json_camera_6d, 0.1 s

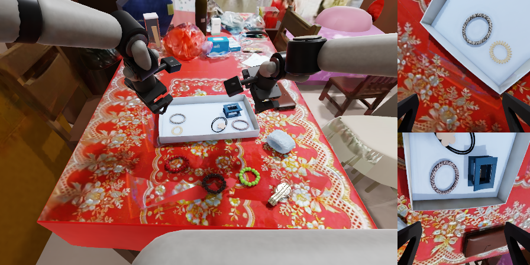R 170 -105 610, -6 36 93, -23 -91 34, 90. L -137 -93 590, 1 37 93, 69 67 -28, 89. Base. Camera 493, -1 -70 -72
{"right": {"position": [0.170, -0.105, 0.610], "rotation": [-0.971, 0.194, -0.139, -0.230, -0.913, 0.335], "gripper": 0.090}, "left": {"position": [-0.137, -0.093, 0.590], "rotation": [0.724, -0.642, 0.251, 0.690, 0.669, -0.278], "gripper": 0.089}, "base": [0.000, 0.000, 0.000]}

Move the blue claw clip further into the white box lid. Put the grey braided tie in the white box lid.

{"right": {"position": [0.172, -0.106, 0.608], "rotation": [-0.972, 0.193, -0.137, -0.229, -0.914, 0.335], "gripper": 0.090}, "left": {"position": [-0.137, -0.093, 0.590], "rotation": [0.724, -0.643, 0.251, 0.690, 0.668, -0.280], "gripper": 0.090}, "base": [0.000, 0.000, 0.000]}
